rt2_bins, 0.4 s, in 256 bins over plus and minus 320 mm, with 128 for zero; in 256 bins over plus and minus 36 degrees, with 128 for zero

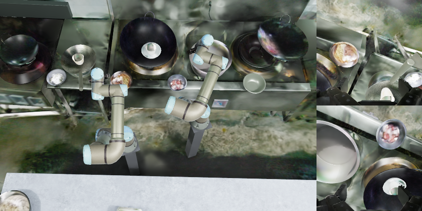R 391 -376 414, 44 1 -90, -4 100 -1, 88. L 367 367 420, 47 0 -88, -2 100 -1, 88. Camera -858 336 2160, 45 -15 -88, -32 -95 0

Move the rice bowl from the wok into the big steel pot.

0 169 128 117 114 148 182 0 128 128 128 128 128 128 0
